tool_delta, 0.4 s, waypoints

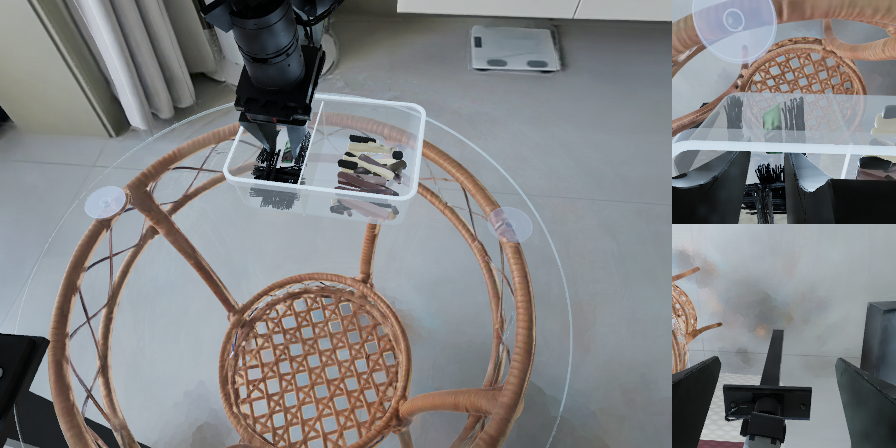R 450 116 328, 4 88 48, 100 1 -8, 87. L -79 404 394, 3 96 27, 98 3 -21, 24. Camera 425, -4 82 56, 100 4 0

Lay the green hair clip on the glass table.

R500500500500500500500 L500500500500499500497
